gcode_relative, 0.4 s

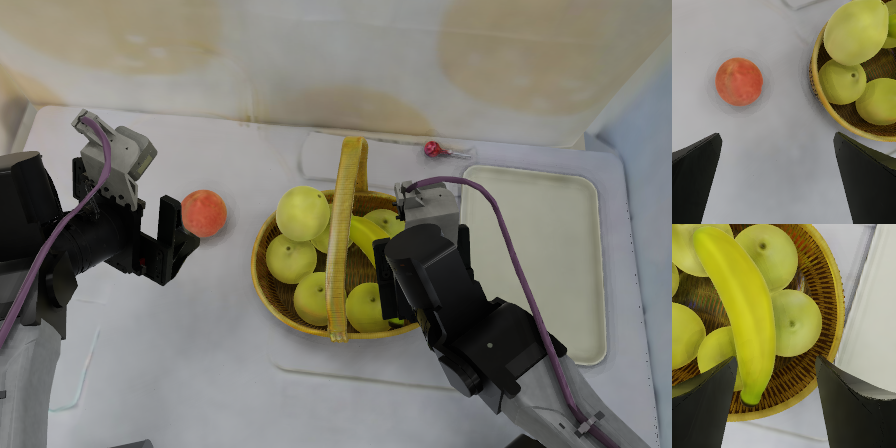R 249 -109 138, 71 9 -70, 17 -98 4, 59. L 292 196 201, 66 -48 -58, -50 -85 14, 85. Camera 3 4 864, 40 -2 -92, -1 -100 2

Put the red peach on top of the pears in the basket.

T1 G91 G1 X17.1 Y-37.3 Z41.0 A3.8 B0.1 C7.8 S86.6
T2 G91 G1 X15.4 Y22.5 Z-47.2 A1.3 B-0.6 C-0.7 S84.8
